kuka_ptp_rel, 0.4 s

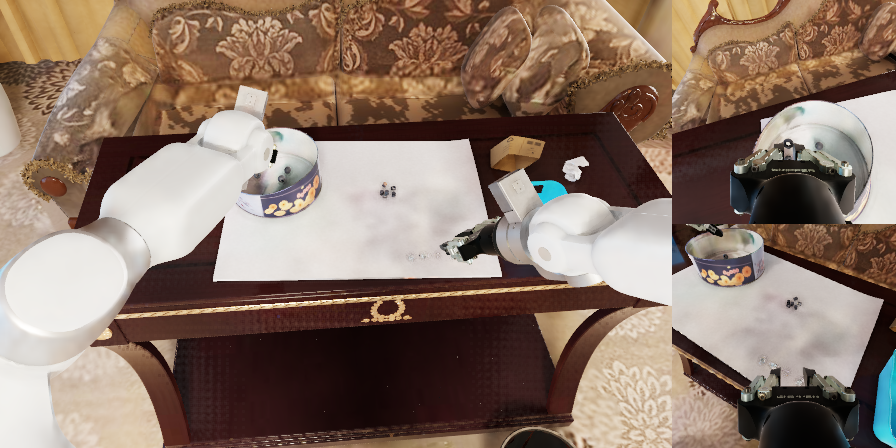R joints 72 62 -130 97 130 -12 2, 643 -170 64, 59 26 -77, 49 -87 9, 32. L joints -42 -75 99 -47 -124 31 -16, 865 171 90, 73 0 -69, -19 -96 -21, 13. Camera 86 58 765, 66 -3 -75, -5 -100 0

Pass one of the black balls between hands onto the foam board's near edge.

R: PTP_REL {A1 -1.13, A2 -3.88, A3 0.83, A4 0.98, A5 -12.49, A6 7.98, A7 -5.79}
R: GRIP(32.2)
L: PTP_REL {A1 -4.91, A2 6.38, A3 -2.17, A4 -9.45, A5 -2.83, A6 0.68, A7 0.89}
L: GRIP(0.0)
